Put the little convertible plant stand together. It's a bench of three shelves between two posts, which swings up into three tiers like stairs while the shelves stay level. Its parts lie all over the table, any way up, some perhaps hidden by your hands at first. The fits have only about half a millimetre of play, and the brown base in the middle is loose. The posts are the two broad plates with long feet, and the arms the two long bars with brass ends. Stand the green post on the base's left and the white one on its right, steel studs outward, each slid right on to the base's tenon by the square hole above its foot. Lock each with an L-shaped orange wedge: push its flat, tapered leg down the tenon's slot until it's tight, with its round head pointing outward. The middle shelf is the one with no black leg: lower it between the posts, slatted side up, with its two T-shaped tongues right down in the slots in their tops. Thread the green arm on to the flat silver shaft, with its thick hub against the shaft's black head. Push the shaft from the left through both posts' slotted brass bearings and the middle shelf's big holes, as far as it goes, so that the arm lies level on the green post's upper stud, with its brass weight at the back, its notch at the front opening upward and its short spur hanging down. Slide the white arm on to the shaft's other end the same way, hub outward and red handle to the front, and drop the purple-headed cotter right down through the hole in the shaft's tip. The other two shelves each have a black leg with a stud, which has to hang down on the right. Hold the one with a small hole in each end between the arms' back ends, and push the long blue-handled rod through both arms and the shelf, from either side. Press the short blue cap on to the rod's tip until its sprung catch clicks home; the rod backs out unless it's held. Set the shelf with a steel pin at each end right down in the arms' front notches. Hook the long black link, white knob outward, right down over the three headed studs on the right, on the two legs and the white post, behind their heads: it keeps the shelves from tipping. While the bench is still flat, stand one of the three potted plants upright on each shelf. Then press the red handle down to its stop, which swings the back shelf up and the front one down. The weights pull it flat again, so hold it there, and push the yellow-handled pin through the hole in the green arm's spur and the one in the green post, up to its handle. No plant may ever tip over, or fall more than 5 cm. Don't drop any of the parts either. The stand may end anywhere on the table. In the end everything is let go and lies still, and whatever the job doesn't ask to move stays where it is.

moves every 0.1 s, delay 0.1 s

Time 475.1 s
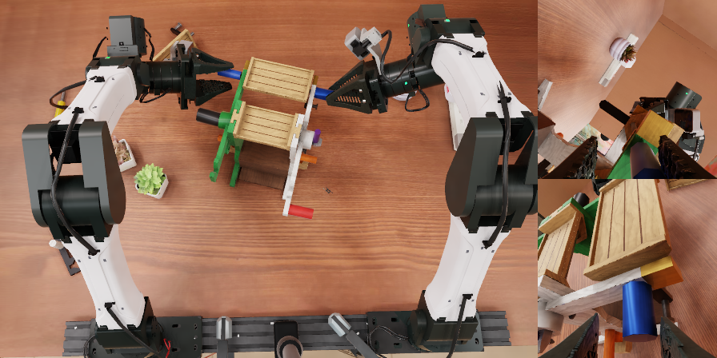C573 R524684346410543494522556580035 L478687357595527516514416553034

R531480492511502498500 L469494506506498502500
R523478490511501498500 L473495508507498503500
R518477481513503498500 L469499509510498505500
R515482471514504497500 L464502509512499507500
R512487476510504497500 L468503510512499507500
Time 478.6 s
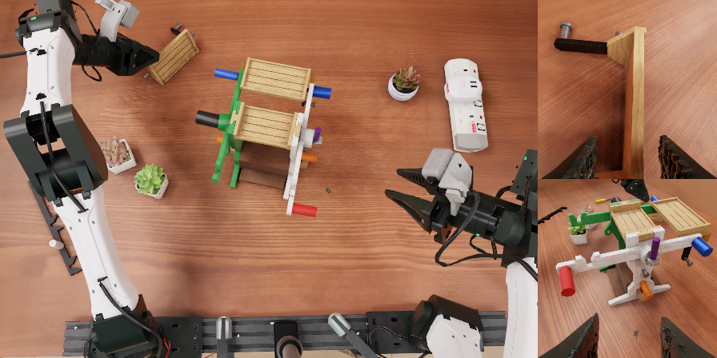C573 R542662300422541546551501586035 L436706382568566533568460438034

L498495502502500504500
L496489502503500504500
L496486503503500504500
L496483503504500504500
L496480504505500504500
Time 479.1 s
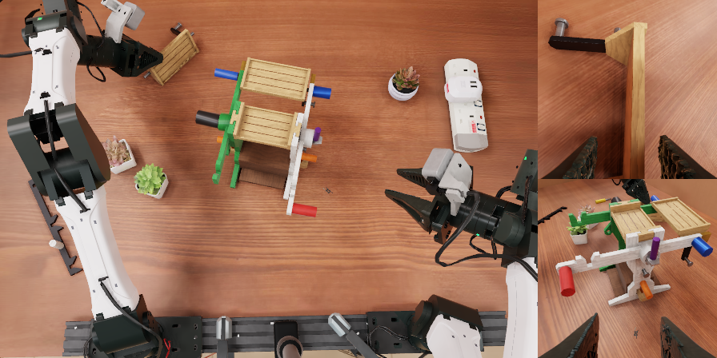C573 R542662300422541546551501586035 L437707382567566532568460439034

L496477505506500504500
L496474505507500504500
L496473505507500504500
L496473505507500504500
L496473505507500504500
L496473504506500504500
L496473504507500504500
L496473505507500504500
L497476504506500504500
L498484503504500502500
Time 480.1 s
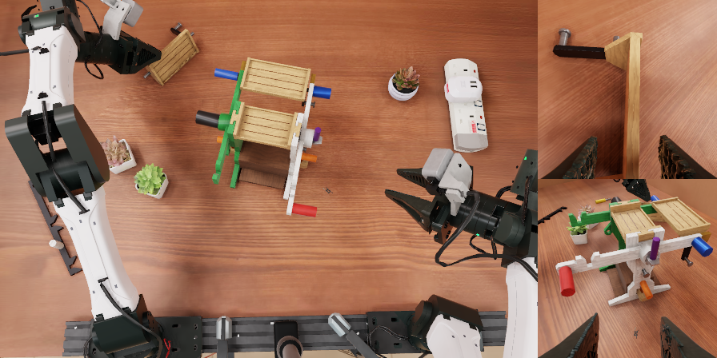C573 R542662300422541546551501586035 L436701383566567535569465437034

L498495501
L499502501
L499502501
L499502501
L500502501
L500502501
L500502501
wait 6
L500502500
L500503500
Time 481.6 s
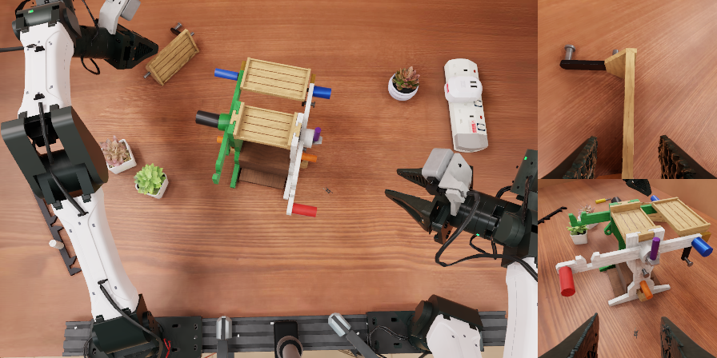C573 R542662300422541546551501586035 L436699383565567537570467436034

L500503500
L500503499
L500503499
L500504499
L500503499
L500503499
L500503499
L501503499
L501502499
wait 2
L503503500
L505505501
L506507501
L508508500
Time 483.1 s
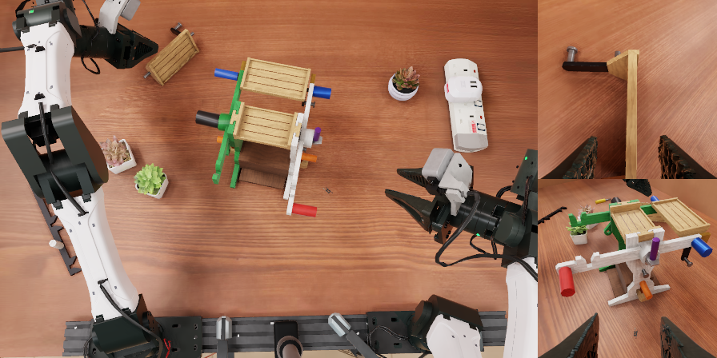C573 R542662300422541546551501586035 L435699384565566538570469435034

L510511498
L512513497496500499500
L511513497496499500500
L510512497496499500500
L510512497496499500500
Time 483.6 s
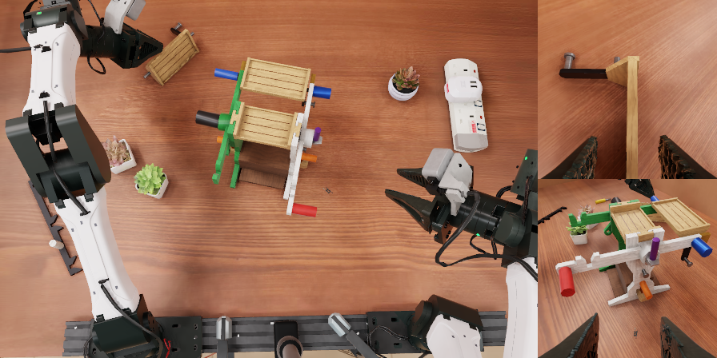C573 R542662300422541546551501586035 L438702385565566537569468435034

L509510499497499500500
L509511499497499500500
L509513499497499500500
L509514499496500500500
L510515498496500500500
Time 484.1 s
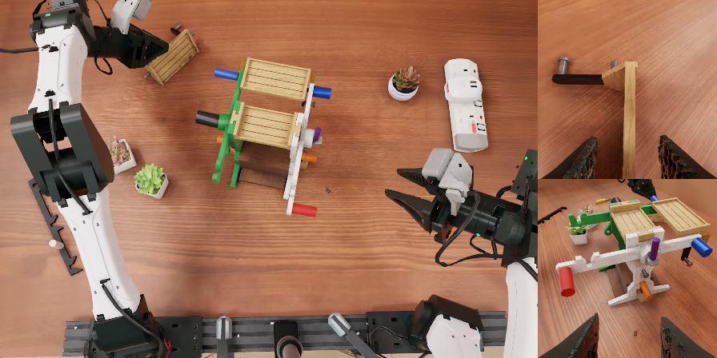C573 R542662300422541546551501586035 L441703386565565538569468435034

L509515499496499501500
L509511501
L509511500
L509513500497499500500
L508516499497499500500
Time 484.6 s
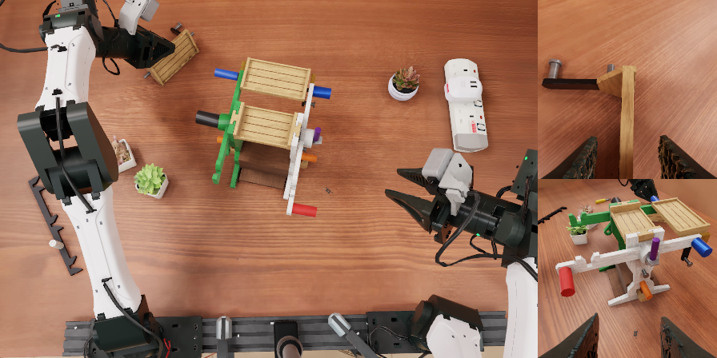C573 R542662300422541546551501586035 L443705388565566538569469435034

L507515498496499500500
L505513496495500500500
L504511496496500501500
L503507498
L503501500
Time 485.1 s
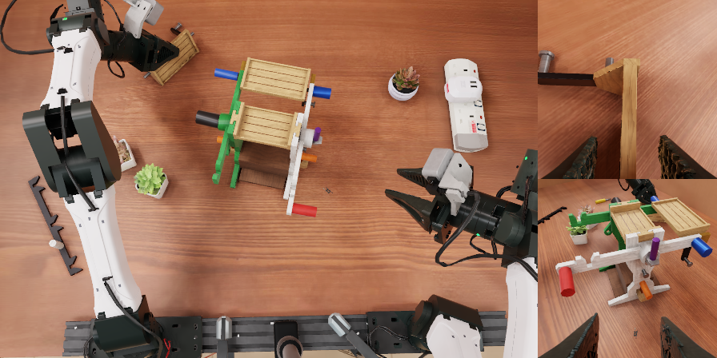C573 R542662300422541546551501586035 L444709387566566536569466437034

L503500500
L502500500
hold
hold
hold
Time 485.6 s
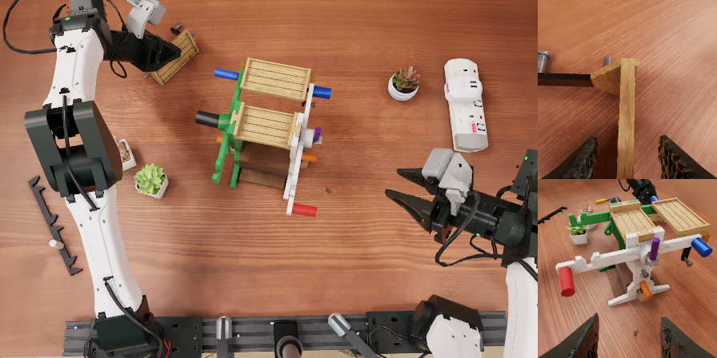C573 R542662300422541546551501586035 L445709387565567536570467436034

hold
L500498500500500499466
L500498500500500499466
L500498500500500499489
L500499499500500500494
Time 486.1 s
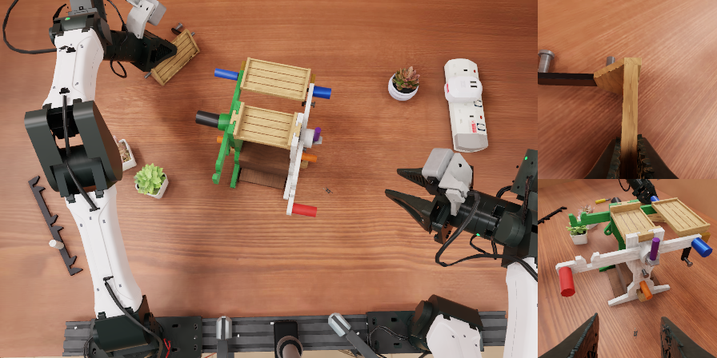C573 R542662300422541546551501586035 L445709387565567536570467436007

L500499499500500500494
L500499499500500500494
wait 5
L501500499
L501490499
L500480498
L500470500
L500461503
